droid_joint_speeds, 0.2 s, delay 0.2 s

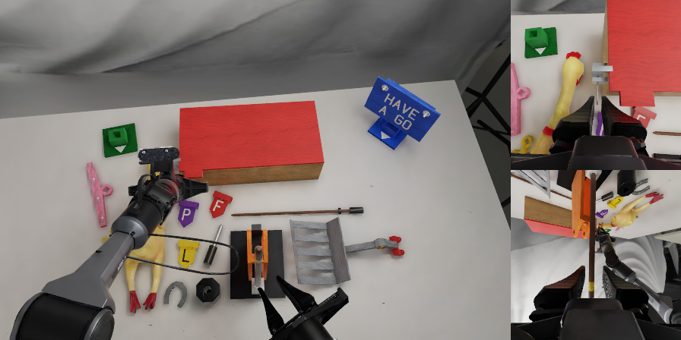R joints 89 74 -44 -81 55 -72, 184 -6 265, 82 43 -38, -47 88 1, 27. L joints -18 116 -73 22 24 -35, 467 182 75, 54 -1 -84, -3 -100 0, 12. Camera 94 30 899, 43 -4 -90, -9 -100 0

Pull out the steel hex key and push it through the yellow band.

[0.00, 0.00, 0.00, 0.00, 0.00, 0.00, 0.71, 0.00, 0.00, 0.00, 0.00, 0.00, 0.00, 0.88]
